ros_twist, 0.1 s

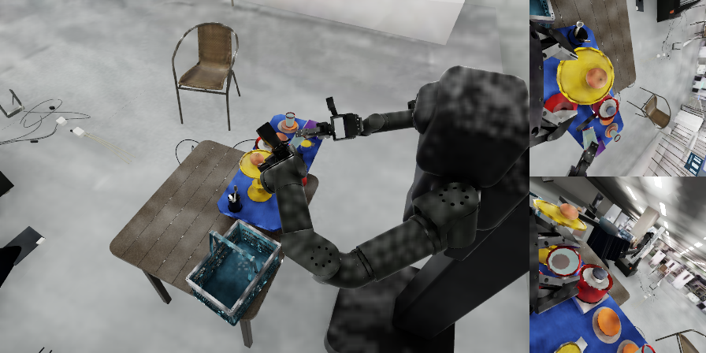R 493 -229 304, 91 29 -31, -4 -66 -75, 48. L 523 18 378, 52 -50 -69, -48 -84 24, 82. Camera 228 750 1192, 26 -60 -75, -92 -39 0

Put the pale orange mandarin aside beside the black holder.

right_twist: {linear: {x: 0.062, y: -0.115, z: -0.006}, angular: {x: -0.64, y: 0.21, z: -0.06}}
right_gripper: {position: 0.003}
left_twist: {linear: {x: 0.048, y: -0.006, z: -0.012}, angular: {x: 0.34, y: -0.12, z: 0.07}}
left_gripper: {position: 0.082}
